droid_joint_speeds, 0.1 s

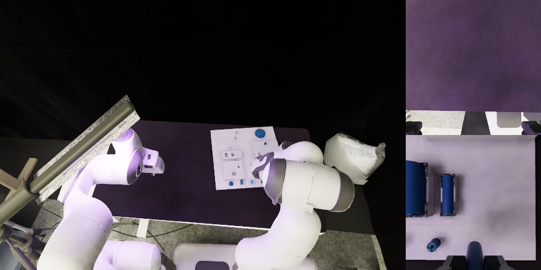R joints -14 13 -1 -149 3 163 22, 424 -368 74, 1 1 -100, 8 -100 0, 15. L joints -1 -39 0 -159 1 120 46, 328 243 305, 0 1 -100, -5 -100 -1, 78. Camera -102 -42 1215, 56 3 -83, 2 -100 -3

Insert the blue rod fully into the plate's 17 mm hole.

[0.00, -0.01, 0.00, 0.00, 0.00, 0.00, 0.00, 1.00, 0.00, 0.00, 0.00, 0.00, 0.00, 0.00, 0.00, 0.00]
